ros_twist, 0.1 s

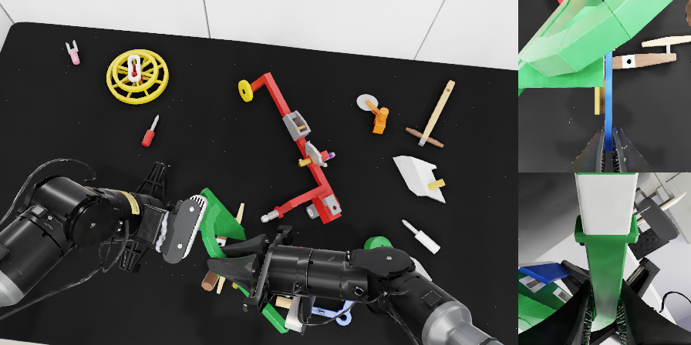R 220 54 160, 9 94 -33, -81 26 52, 14. L 279 132 130, 24 -29 -93, -92 23 -32, 4. Camera 103 -8 800, 36 3 -93, 9 -100 0

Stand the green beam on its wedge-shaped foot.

right_twist: {linear: {x: 0.000, y: 0.004, z: 0.000}, angular: {x: 0.00, y: 0.00, z: 0.00}}
right_gripper: {position: 0.000}
left_twist: {linear: {x: -0.005, y: -0.006, z: -0.006}, angular: {x: 0.01, y: 0.02, z: -0.03}}
left_gripper: {position: 0.000}
